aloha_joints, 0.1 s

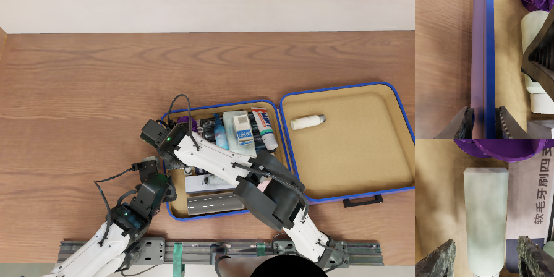R joints 57 126 95 -54 8 47, 266 100 48, 17 -1 -99, 14 -99 4, 47. L joints -35 50 7 -7 -12 -44, 206 160 44, 64 -16 -75, 13 -94 31, 15. Camera 18 16 914, 34 2 -94, 1 -100 -2
[-0.605, 0.875, 0.125, -0.129, -0.216, -0.761, 0.15, 0.987, 2.203, 1.662, -0.940, 0.136, 0.827, 0.50]

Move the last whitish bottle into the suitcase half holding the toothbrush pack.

[-0.605, 0.875, 0.125, -0.129, -0.216, -0.761, 0.08, 0.941, 2.103, 1.755, -1.051, 0.134, 0.860, 0.56]
